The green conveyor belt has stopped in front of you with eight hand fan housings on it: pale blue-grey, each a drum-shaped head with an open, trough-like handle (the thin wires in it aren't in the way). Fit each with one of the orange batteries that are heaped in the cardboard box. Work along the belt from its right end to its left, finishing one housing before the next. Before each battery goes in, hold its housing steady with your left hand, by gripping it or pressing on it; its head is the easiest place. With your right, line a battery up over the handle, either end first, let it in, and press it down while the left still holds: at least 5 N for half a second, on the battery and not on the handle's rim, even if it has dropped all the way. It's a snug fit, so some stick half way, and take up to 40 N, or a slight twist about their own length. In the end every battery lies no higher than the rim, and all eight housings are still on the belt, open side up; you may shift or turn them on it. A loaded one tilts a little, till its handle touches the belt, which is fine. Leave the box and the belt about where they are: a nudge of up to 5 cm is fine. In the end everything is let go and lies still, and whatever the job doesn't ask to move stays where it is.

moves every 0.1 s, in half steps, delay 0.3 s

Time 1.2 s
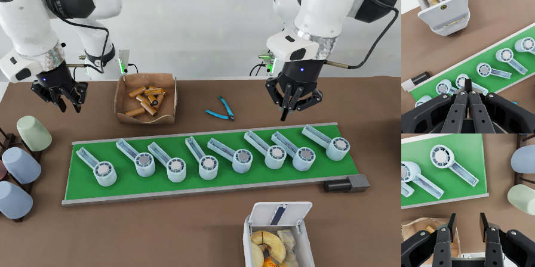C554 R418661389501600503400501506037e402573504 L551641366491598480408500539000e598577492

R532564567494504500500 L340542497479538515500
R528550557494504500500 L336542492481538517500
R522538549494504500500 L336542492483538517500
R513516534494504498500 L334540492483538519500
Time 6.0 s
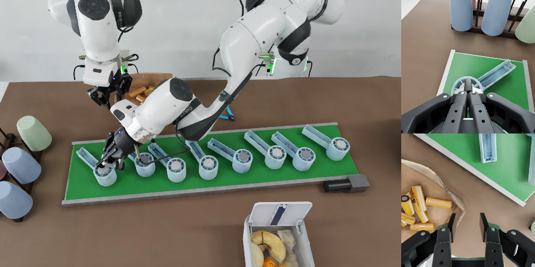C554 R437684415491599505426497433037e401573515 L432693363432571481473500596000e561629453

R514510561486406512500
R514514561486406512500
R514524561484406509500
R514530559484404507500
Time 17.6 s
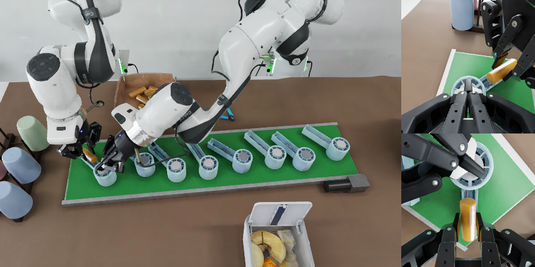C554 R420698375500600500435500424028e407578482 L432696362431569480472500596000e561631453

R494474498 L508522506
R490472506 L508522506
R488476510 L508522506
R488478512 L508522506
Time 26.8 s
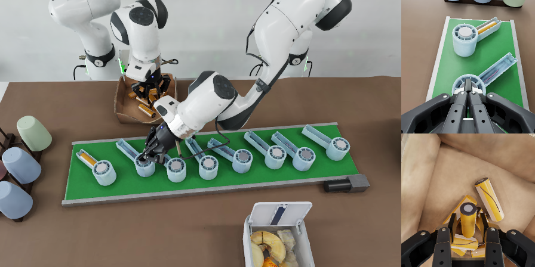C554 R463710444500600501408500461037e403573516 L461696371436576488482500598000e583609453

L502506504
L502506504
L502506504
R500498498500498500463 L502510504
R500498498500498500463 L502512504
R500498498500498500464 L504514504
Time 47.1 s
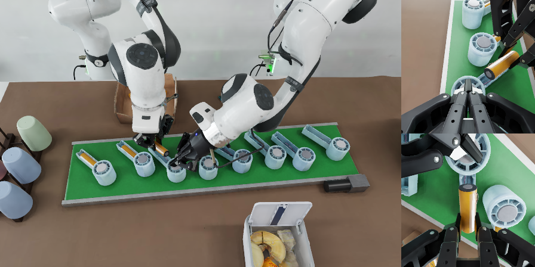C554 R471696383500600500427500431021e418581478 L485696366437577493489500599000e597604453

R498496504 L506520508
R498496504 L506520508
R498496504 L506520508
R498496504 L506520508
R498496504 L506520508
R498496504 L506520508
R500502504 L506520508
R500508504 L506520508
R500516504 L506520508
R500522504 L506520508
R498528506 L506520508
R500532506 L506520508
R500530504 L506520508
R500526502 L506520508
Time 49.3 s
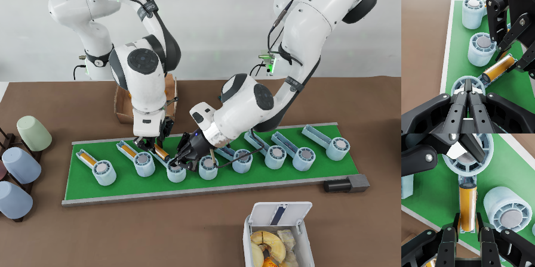C554 R471700383500600500428500431027e419582477 L484696366437577493489500599000e597604453

R512468490 L506520508
R523464479 L506520508
R521468481 L506520508
R516476489 L506520508
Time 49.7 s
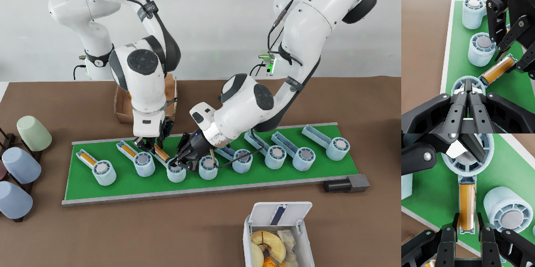C554 R471700383500600500428500431028e419582477 L484696366436577493489500599000e597604453

R514488494504500500472 L506520508
R512496498506500502472 L506520508
R512508500506500502473 L506520508
R512518498504500502488 L506520508
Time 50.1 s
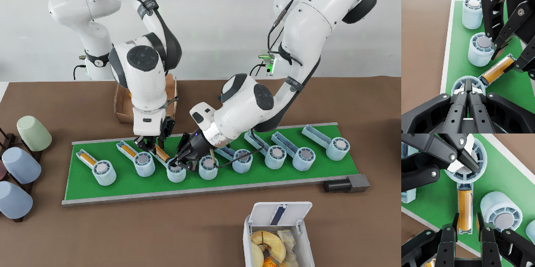C554 R473697380501600498428499431028e419582477 L484696366436577493489500599000e597604453

R512522498 L506520508
R512524496 L506520508
R512524494 L506520508
R510530494 L506520508
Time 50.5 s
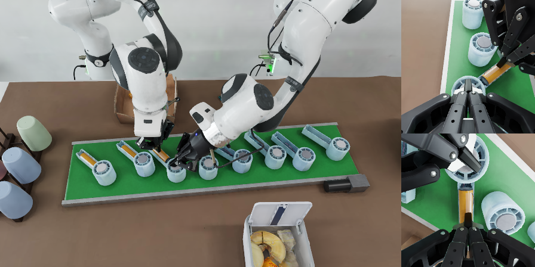C554 R473698381500600499428500431000e419582476 L484696366436577493489500599000e597604453

R512536494 L506520508
R510540494 L508520508
R512546494 L508520508
R512552494 L508520508
R510558496 L508522508
R508564500 L510522510
R508570502 L510522510
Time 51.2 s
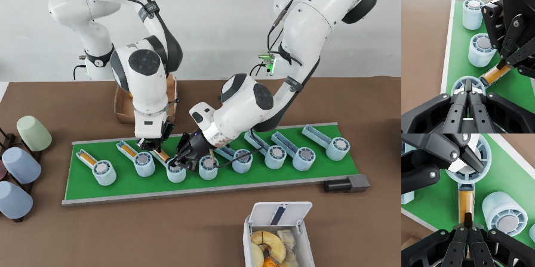C554 R473699381500600500428500431000e419583476 L484696366436577492489500599000e597604453

R506576504 L512524510
R506572504 L514524510
R504556504 L510520512
R500500500500500500500 L514524512504502496500
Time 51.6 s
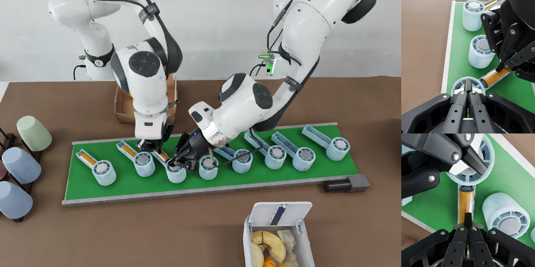C554 R473701381500600499428500431000e419583475 L484696366436577492488501599000e597604453

L514524512504502496500
L514524512504502496500
L514524512504502496500
R500504500 L514524512504502496500
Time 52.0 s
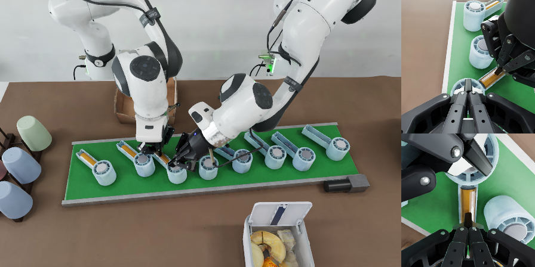C554 R473704381501600499428500431000e420584474 L483695366436576492488501599000e597604453

R500508500 L514524512504502496500
R500512500 L514524512504502496500
R500516500 L514524512504502496500
R498524502 L514524512504502496500
R498534504 L514524512504502496500
R496542508 L514524512504502496500
R496550510 L514524512504502496500
R496550510 L514524512504502496500
R496550510 L514524512504502496500
R498532504 L514524512504502496500
R500516500 L514524512504502496500
R500516500 L514524512504502496500
R500516500 L514524512504502496500
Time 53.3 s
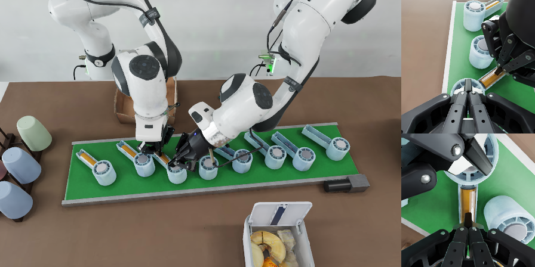C554 R473704381501600498428499431000e420583475 L483695366436576492488501599000e597604453

R500516500 L514524512504502496500
R500516500 L514524512504502496500
R500516500 L514524512504502496500
R500516500 L514524512504502496500
R500516500 L514524512504502496500
R500516500 L514524512504502496500
R500516500 L514524512504502496500
R500516500 L514524512504502496500
R500516500 L514524512504502496500
R500516500 L514524512504502496500
R500516500 L514524512504502496500
R500496500e500502498 L514524512504502496500
R500460500e494494512 L514524512504502496500
R500440500e491488520 L514524512504502496500
R500442502e491490518 L514524514504502496500
R498454504 L507520518504502496500
R498468506 L507520518504502496500
R498480506 L507520518504502496500
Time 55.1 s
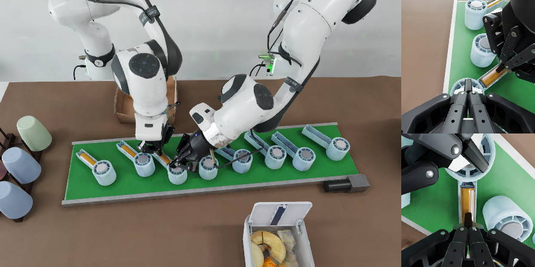C554 R473701380501600498428499431000e420583475 L484696365436577491488501599000e597604453

R498484506 L507520518504502496500
R498484506 L507520518504502496500
R498484506 L507520518504502496500
R500486504 L507520518504502496500
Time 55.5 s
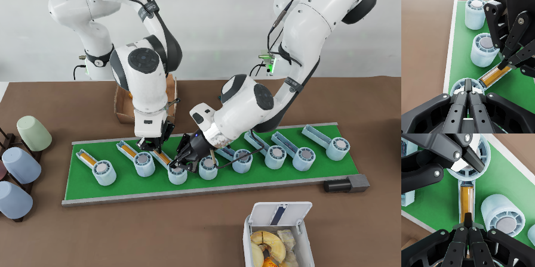C554 R473698380501600498428499431000e419582476 L484696365436577491488501599000e597604453

R500490502 L507520518504502496500
R502496502 L507520518504502496500
L507520518504502496500
L507520518504502496500
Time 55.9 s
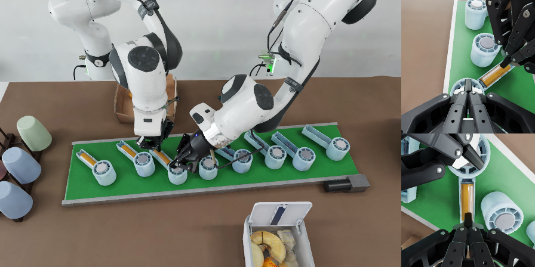C554 R473696381500600499428499431000e419582477 L484696365436577491488501599000e597604453

R502504500 L507520518504502496500
R502504500 L507520518504502496500
R502504500 L507520518504502496500
R502504500 L507520518504502496500
R502504500 L507520518504502496500
L507520518504502496500
L507520518504502496500
R500480504 L507520518504502496500
R498456508 L507520518504502496500
R484442551500500500537 L507496518504504496500
R469432593500498500537 L507472518504506496500
R453446638498496500537 L535454521504508494500
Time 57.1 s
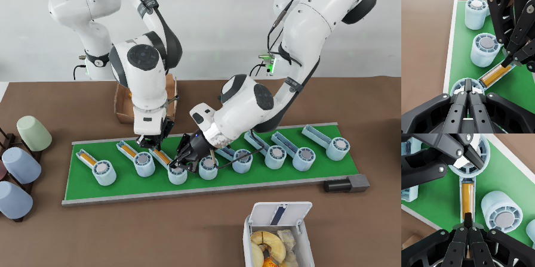C554 R473696381500600499428500431000e418581478 L484696365436577491488501599000e597604453

R438464672498494500524 L561434522504510494500
R430480690498492500511 L595438523504512492500
R425490694498490500500 L621450526504512492500
R428496690496490498500 L627474534504510492500
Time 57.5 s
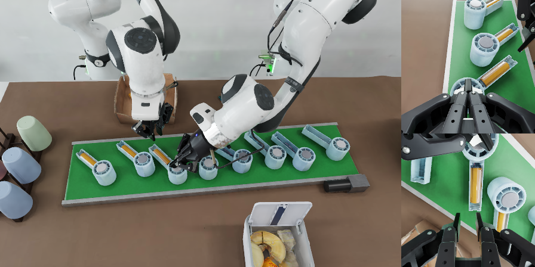C554 R471689391500600501429501430031e414578487 L485695365436577492489501599000e598604453

R430502684494490498500 L621490542504508494500
R439536658494492498500 L586504547504506496500
R447566634492494496500 L554510548506506496500
R463590587492496496500 L526500545506504498500
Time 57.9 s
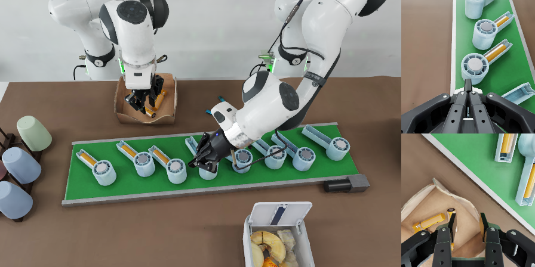C554 R462688417499600503432501426037e404573507 L501692363438579495494502600000e605600456

R476602549494498496500 L509486538
R489586522 L505480534
R498568508 L505480534
R506544500 L505480534
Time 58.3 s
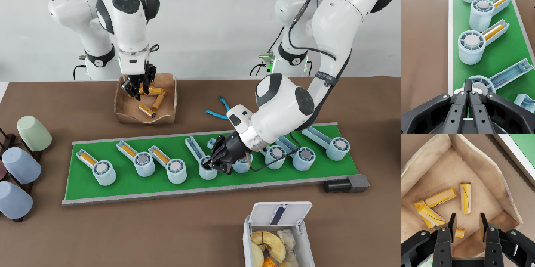C554 R455697436499600502435501424037e397574521 L509696365439579497496501600000e610599457

R508526496 L505480534
R508512496 L507480530
R508504496 L511480518
R508502496 L510482508
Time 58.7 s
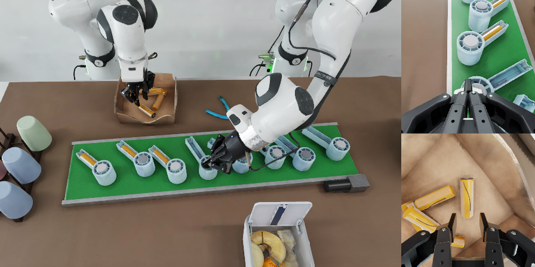C554 R453706438499600502435501424037e398574519 L509696366439579498497501600000e610599457

R506502498 L506488502
R504502500 L500496498
R502504502 L496502496
L494504496
